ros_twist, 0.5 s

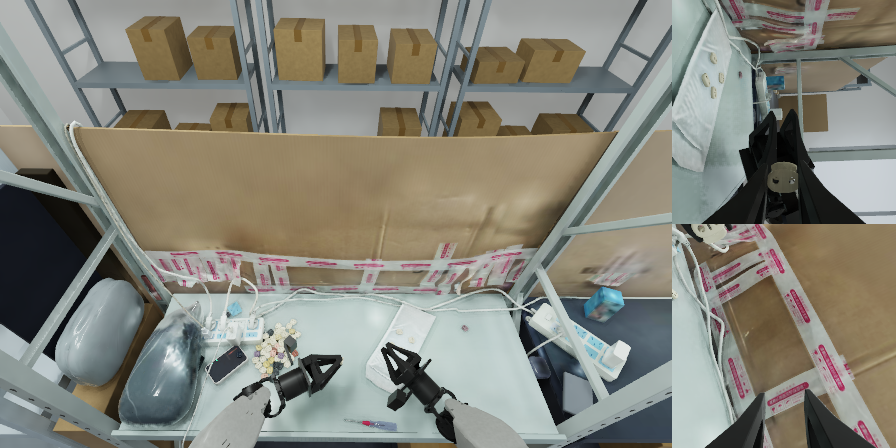R 528 -75 128, 71 68 19, 15 -40 91, 24. L 495 52 134, 46 -89 0, -7 -4 100, 18. Base. Camera 161 62 944, 71 -1 -71, 0 -100 1

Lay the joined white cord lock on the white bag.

right_twist: {linear: {x: 0.040, y: -0.131, z: -0.014}, angular: {x: 0.60, y: 0.48, z: -0.65}}
right_gripper: {position: 0.024}
left_twist: {linear: {x: 0.014, y: -0.074, z: -0.075}, angular: {x: 0.84, y: -0.20, z: 0.01}}
left_gripper: {position: 0.013}
cmd_vel: {linear: {x: 0.000, y: 0.000}, angular: {z: 0.000}}
